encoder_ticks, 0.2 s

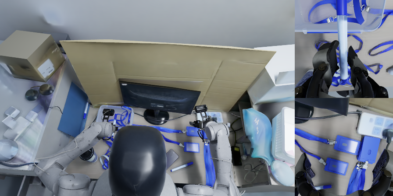R joints -74 -46 94 -112 -43 -1 79, 464 -350 212, 57 15 -81, 26 -96 1, 121. L joints 58 -44 -51 -120 44 47 -80, 394 204 159, 37 -6 -93, -1 -100 6, 14. Camera 2 -38 1338, 47 3 -88, 7 -100 1
1204,1522,3115,779,1560,2032,2945,121,2712,1544,1470,686,2553,2586,1136,14

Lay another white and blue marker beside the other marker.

1204,1522,3115,779,1560,2032,2945,121,2689,1505,1535,629,2574,2569,1113,0
